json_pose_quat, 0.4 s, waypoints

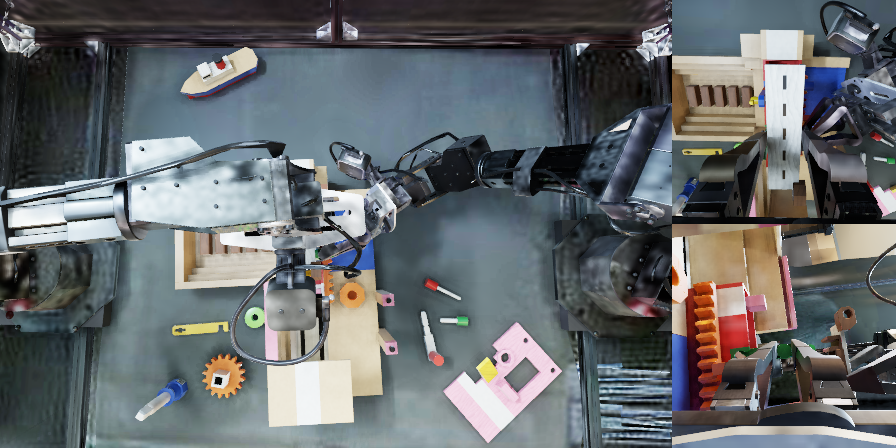R 32 9 125, -56 82 7, 13 0 99, 13. L 61 46 190, -1 1 -100, 8 -100 -1, 31. Camera 0 1 699, 12 0 -99, 1 -100 0
{"right": {"position": [0.032, 0.009, 0.125], "rotation": [0.256, 0.164, -0.661, -0.686], "gripper": 0.013}, "left": {"position": [0.061, 0.046, 0.190], "rotation": [0.004, -0.999, -0.039, 0.005], "gripper": 0.031}}

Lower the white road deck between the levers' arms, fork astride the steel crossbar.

{"right": {"rotation": [0.256, 0.165, -0.661, -0.686], "gripper": 0.000}, "left": {"position": [0.061, 0.045, 0.188], "rotation": [0.000, -0.999, -0.038, 0.004], "gripper": 0.000}}
